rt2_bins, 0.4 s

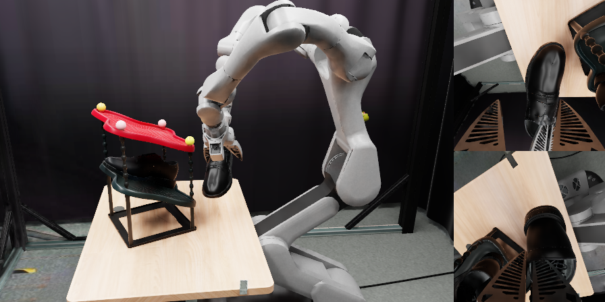R 405 -155 228, 20 22 -95, -91 41 -9, 9. L 370 -19 252, -19 -62 -76, 98 -18 -11, 109. Camera 504 1446 816, -9 -94 -34, -100 10 0

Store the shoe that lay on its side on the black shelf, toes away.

0 141 116 127 137 122 73 255 124 148 139 127 128 128 17
